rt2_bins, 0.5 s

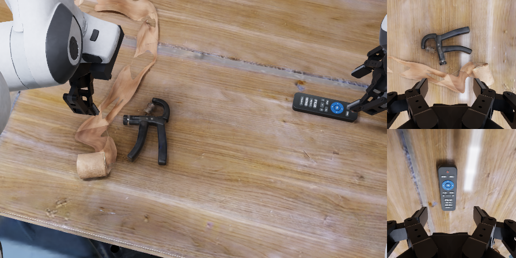R 691 -213 116, -1 45 -89, -100 0 1, 70. L 541 269 170, 0 -17 -99, -100 0 0, 70. Camera 117 -14 1043, 41 10 -91, 23 -97 0

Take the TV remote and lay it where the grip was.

0 128 128 128 128 128 128 46 128 128 128 128 129 128 44
